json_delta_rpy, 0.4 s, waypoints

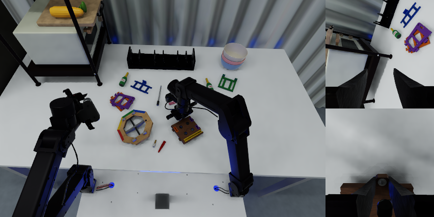R 322 -84 36, -1 0 -100, 55 -84 -1, 20. L 262 303 253, 91 -2 -42, -40 -34 -85, 43. Camera -171 4 853, 56 1 -83, 2 -100 1

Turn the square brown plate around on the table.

{"right": {"position": {"x": -9.0, "y": -40.2, "z": 0.0}, "rotation": {"roll": 0.1, "pitch": -0.8, "yaw": -28.9}, "grip": 0.00}, "left": {"position": {"x": -0.1, "y": 0.2, "z": 0.0}, "rotation": {"roll": 0.0, "pitch": 0.1, "yaw": 0.1}, "grip": 0.49}}
